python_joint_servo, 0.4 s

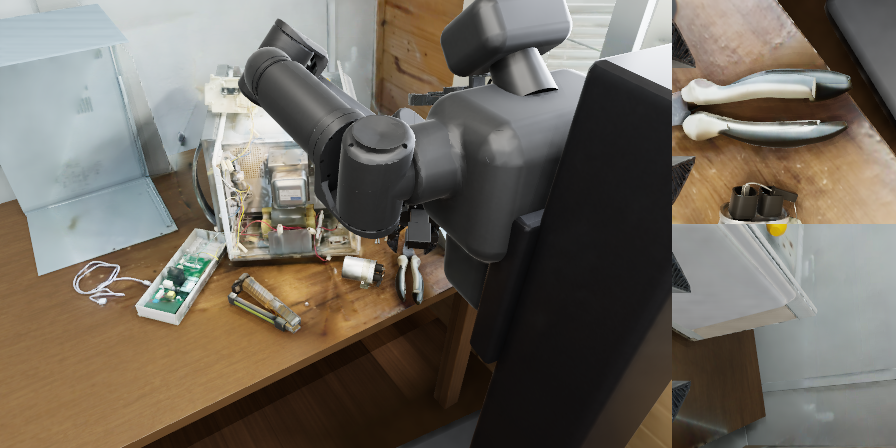R joints -7 -31 1 -138 -73 54 -42, 524 -166 298, 90 23 -36, 18 -97 -18, 60. L joints 76 168 48 -124 -29 4 -53, 271 -18 69, 17 -8 -98, 47 88 1, 62. Camera -489 473 870, 72 -29 -63, -38 -93 0
right.servo_j([-0.123, -0.536, 0.015, -2.401, -1.272, 0.939, -0.726])
right.gripper.move(0.060)
left.servo_j([1.330, 2.937, 0.844, -2.173, -0.503, 0.066, -0.931])
left.gripper.move(0.062)

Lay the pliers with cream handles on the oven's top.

left.servo_j([1.486, 2.933, 0.829, -2.073, -0.615, 0.056, -0.944])
left.gripper.move(0.063)
